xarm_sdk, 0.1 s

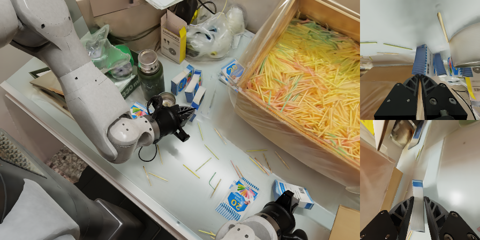R 338 -403 51, 75 -35 -55, -65 -25 -72, 22. L 398 -36 75, 86 -25 -45, 28 96 0, 0. Camera 102 -204 776, 32 23 -92, 58 -82 0
right.set_servo_cartesian([337.8, -403.4, 51.1, -127.5, -24.8, -97.3])
right.set_gripper_position(229)
left.set_servo_cartesian([398.4, -36.4, 75.1, -179.8, 63.0, 164.0])
left.set_gripper_position(0)

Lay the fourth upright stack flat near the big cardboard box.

right.set_servo_cartesian([339.0, -403.4, 52.3, -127.5, -24.9, -97.3])
right.set_gripper_position(0)
